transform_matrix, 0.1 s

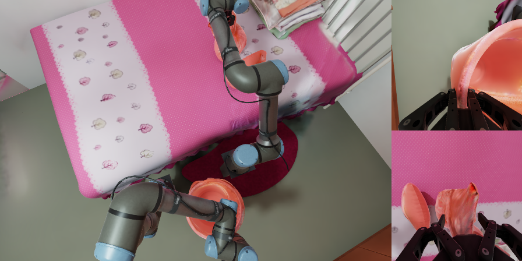R 774 -450 292, 11 -1 -99, 99 13 11, 88. L -322 -17 112, 16 8 -98, 98 13 17, 19. Camera -89 64 1296, 27 -11 -96, -36 -93 0
right matrix: -0.132 0.985 0.110 0.774 0.991 0.134 -0.008 -0.450 -0.022 0.108 -0.994 0.292; gripper: 0.088
left matrix: -0.143 0.976 0.165 -0.322 0.988 0.132 0.079 -0.017 0.055 0.174 -0.983 0.112; gripper: 0.019

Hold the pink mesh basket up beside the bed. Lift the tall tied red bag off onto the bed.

right matrix: -0.132 0.985 0.111 0.774 0.991 0.134 -0.008 -0.451 -0.023 0.109 -0.994 0.320; gripper: 0.087
left matrix: -0.144 0.978 0.151 -0.324 0.988 0.133 0.081 -0.017 0.059 0.161 -0.985 0.068; gripper: 0.000
